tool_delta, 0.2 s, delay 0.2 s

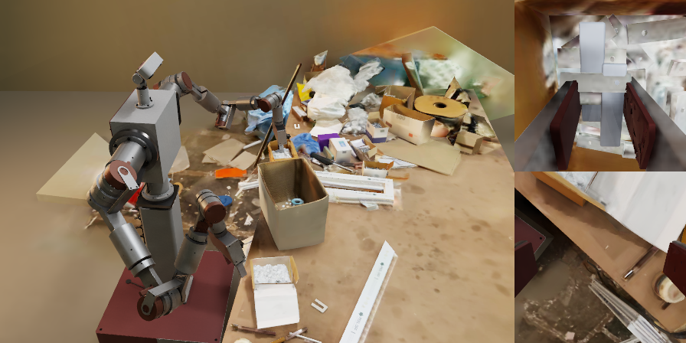R -72 1135 1087, 29 96 -2, 54 -18 -82, 84. L 124 1243 2021, 11 99 2, 16 0 -99, 26. Camera 1311, 0 56 83, 100 0 0

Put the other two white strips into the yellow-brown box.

R500500500 L501501497500500500511
